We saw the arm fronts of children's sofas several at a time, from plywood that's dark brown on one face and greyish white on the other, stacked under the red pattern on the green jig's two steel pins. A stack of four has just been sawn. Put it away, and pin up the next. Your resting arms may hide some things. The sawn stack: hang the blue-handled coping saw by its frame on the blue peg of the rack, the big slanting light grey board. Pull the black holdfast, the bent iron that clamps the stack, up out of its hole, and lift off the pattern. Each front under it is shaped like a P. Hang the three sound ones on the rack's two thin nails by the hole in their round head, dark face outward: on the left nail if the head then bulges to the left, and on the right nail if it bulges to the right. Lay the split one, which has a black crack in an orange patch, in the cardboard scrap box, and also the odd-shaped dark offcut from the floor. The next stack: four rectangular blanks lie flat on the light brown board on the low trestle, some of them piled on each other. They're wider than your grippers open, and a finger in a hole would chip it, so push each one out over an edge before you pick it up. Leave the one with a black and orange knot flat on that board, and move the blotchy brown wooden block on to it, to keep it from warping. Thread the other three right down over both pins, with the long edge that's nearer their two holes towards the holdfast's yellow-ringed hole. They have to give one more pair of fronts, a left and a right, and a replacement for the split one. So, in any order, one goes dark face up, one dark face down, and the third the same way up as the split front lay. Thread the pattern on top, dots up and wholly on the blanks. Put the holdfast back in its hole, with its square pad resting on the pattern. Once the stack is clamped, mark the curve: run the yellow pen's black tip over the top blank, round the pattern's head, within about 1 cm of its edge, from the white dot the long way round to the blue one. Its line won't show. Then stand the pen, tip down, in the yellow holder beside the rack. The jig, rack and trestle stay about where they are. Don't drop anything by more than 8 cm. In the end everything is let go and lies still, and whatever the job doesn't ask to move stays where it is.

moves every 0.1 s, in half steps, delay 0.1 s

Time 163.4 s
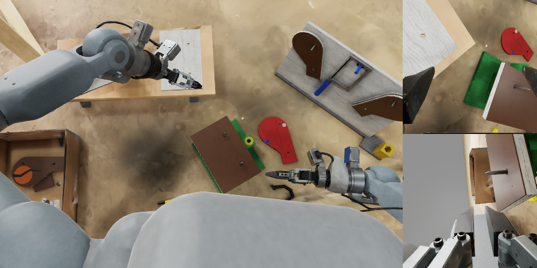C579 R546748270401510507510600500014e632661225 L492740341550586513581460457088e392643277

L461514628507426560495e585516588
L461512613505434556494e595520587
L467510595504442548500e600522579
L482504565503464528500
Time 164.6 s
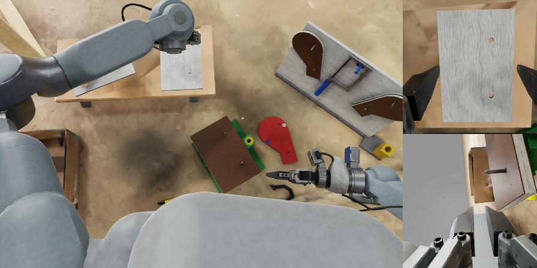C579 R546748270401510507510599500014e633660227 L484743368497595531600501506081e414648295

L497526545
L489542574
L485552592
L479550593
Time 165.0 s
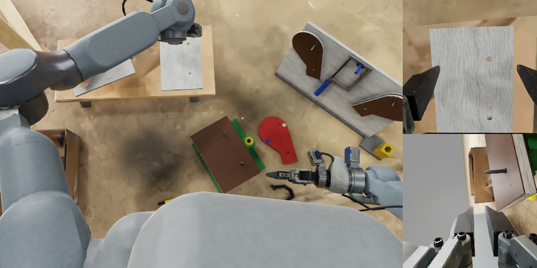C579 R546748270401510507510599500014e633660228 L485751381499595531600500504081e422649299

L476546583500494502500
L479538559
L482532536e545494519
L488532520e534494514
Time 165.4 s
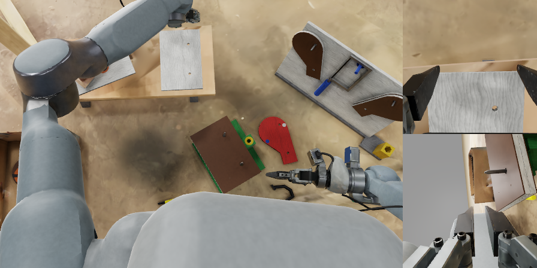C579 R546748270401510507510599500014e633660228 L483759393498595531600500506081e433650303

L490534513
L494534501
L495534491
L497522478
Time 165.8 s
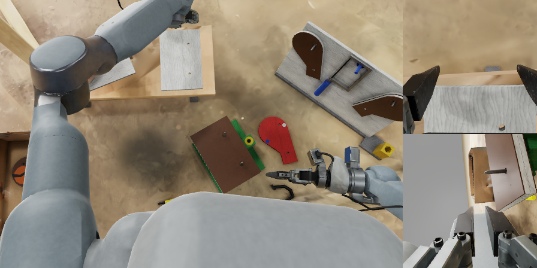C579 R546748270401510507510599500014e633660228 L482765394497595531600501507081e437651304

L501510472
L497504460500492500500e469496494
L494504452500484500500e467498490
L493506444498482500500
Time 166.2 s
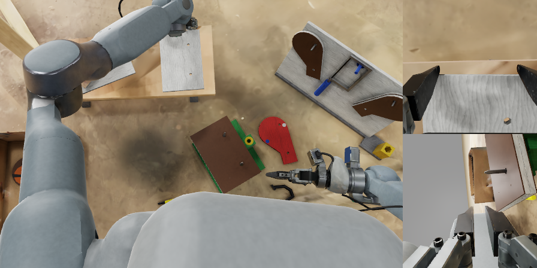C579 R546748270401510507510599500014e633660228 L480765387494595532599501516081e432652301

L495508440498480498500
L497508438498478498500
L497506438498476498500
L503506437498478498500
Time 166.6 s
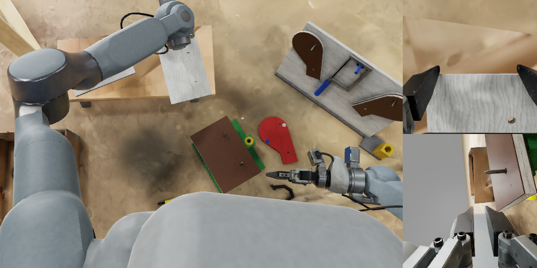C579 R546748270401510507510599500014e633660228 L477766377488595530594501533081e426653298

L501504439498478498500
L501488472498488498500
L497472504
L493444511502504502500e479490496
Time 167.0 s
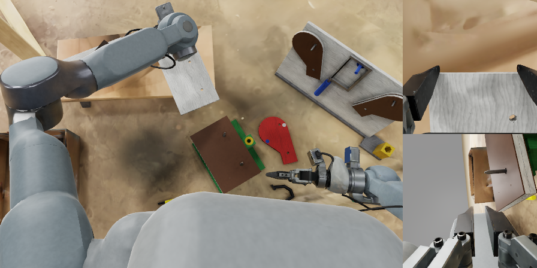C579 R546748270401510507510599500014e633660228 L477764372487595528592501540081e422654296

L494424503507506505500e469486494
L507446477516522512492
L510470465523534523492
L507486439528546533487
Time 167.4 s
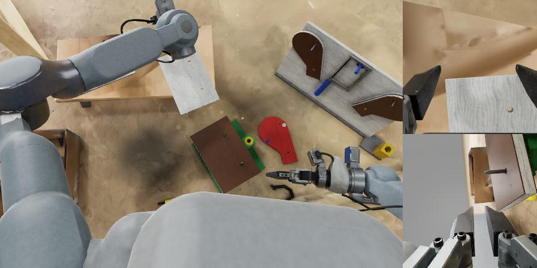C579 R546748270401510507510599500014e633660228 L475751370479587545596510525073e416651294

L508484431537554538491
L504488419537556540487
L508490414535558540491
L502490419537556542487
